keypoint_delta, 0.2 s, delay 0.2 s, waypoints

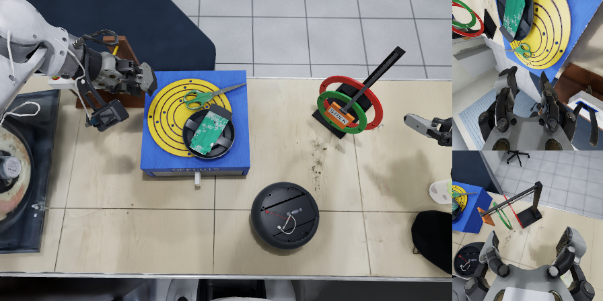R 388 457 212, -21 58 79, 97 0 25, 121. L -178 529 295, 60 79 8, -79 61 -11, 41. Camera 753, 0 96 28, 100 0 0

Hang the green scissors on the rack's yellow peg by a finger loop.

L564502513453514517467536455
